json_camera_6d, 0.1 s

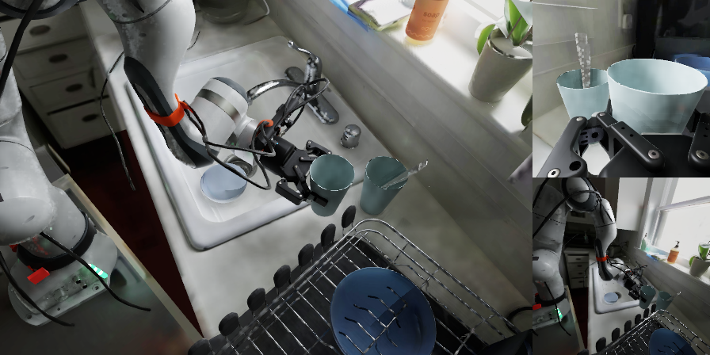R 140 23 740, 84 50 -19, -52 69 -50, 79. Camera 932, 0 -58 -82
{"arm": {"position": [0.140, 0.023, 0.740], "rotation": [0.120, -0.516, -0.848, -0.524, 0.693, -0.496], "gripper": 0.079}}

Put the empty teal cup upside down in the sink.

{"arm": {"position": [0.135, 0.020, 0.738], "rotation": [0.106, -0.501, -0.859, -0.525, 0.705, -0.476], "gripper": 0.039}}
